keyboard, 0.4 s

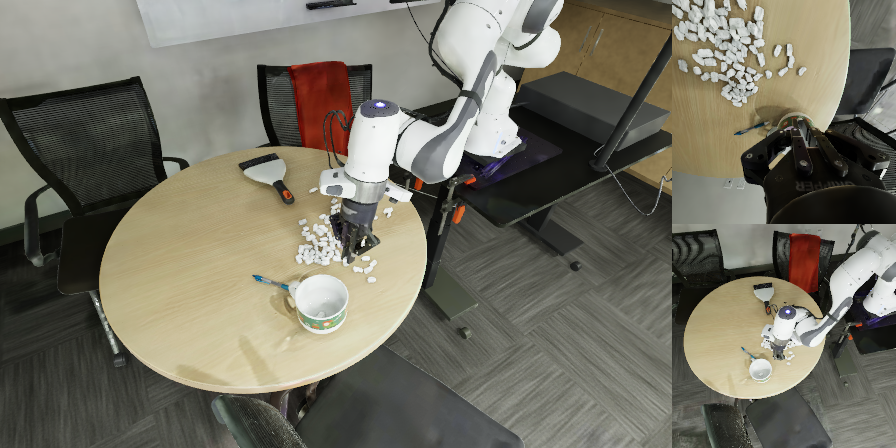R 34 638 558, -13 98 -14, 70 -1 -72, 12. Camera 776, 1 69 72, 100 -1 0

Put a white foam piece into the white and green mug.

> a26 f11 s34 k2 q3 j2 x12
